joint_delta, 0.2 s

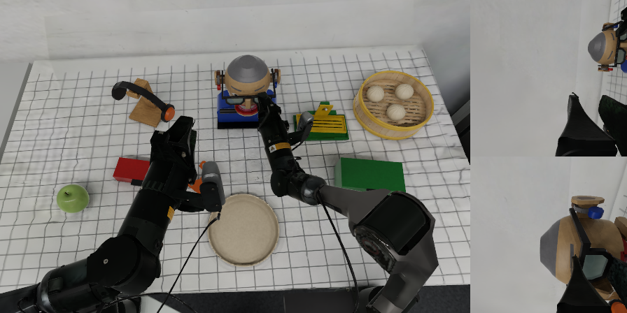R joints 39 110 -57 34 -55 68, 465 -64 216, 98 20 0, 0 0 -100, 31. L joints -74 65 -67 78 60 9, 265 83 426, 95 -27 -13, -14 -2 -99, 26. Camera 4 3 857, 44 1 -90, -3 -100 -3

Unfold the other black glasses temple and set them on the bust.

R500501500500498500513 L500500500500500500501
